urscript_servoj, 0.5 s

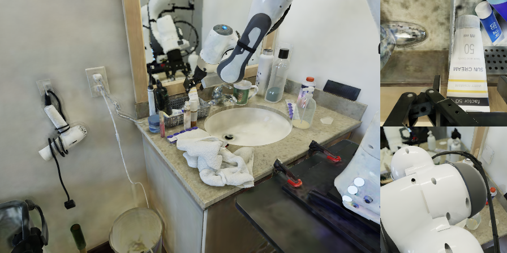R joints 4 37 -2 -111 -40 180 42, 726 74 99, 52 0 -85, 2 100 1, 75. Camera -100 629 505, 72 -46 -52, -54 -84 1
servoj([0.0662, 0.6425, -0.0429, -1.9369, -0.6946, 3.1388, 0.7277])
rq_move(37)

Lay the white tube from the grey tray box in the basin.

servoj([0.0786, 0.7013, -0.0548, -1.8793, -0.6918, 3.1446, 0.7360])
rq_move(39)
